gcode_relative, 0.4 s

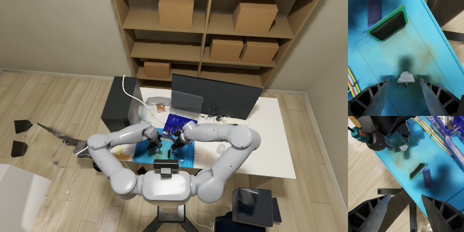R 281 -38 188, -4 37 -93, 63 -71 -31, 44. L 335 103 51, -8 -15 -98, -81 58 -2, 44. Camera -170 -42 1329, 52 1 -85, 1 -100 -1

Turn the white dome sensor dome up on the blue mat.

T1 G91 G1 X0.5 Y-0.3 Z0.0 A0.0 B-0.1 C0.0 S44.5
T2 G91 G1 X-1.3 Y-1.9 Z-23.6 A-2.4 B1.4 C-0.1 S44.5
